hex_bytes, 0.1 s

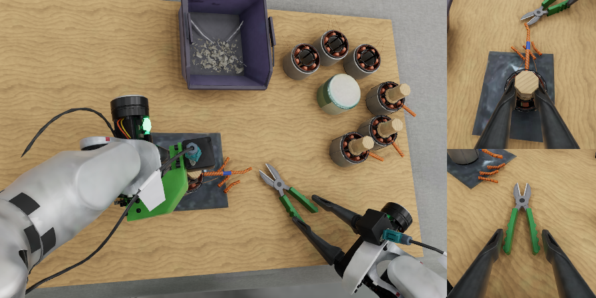R 352 673 79, -62 47 62, 71 0 71, 40. L 173 639 117, 78 61 13, 16 0 -99, 17. Camera 712, 31 93 21, 95 -32 0

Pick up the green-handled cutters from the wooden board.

7DC7FB806800800800000800800800800800800E52
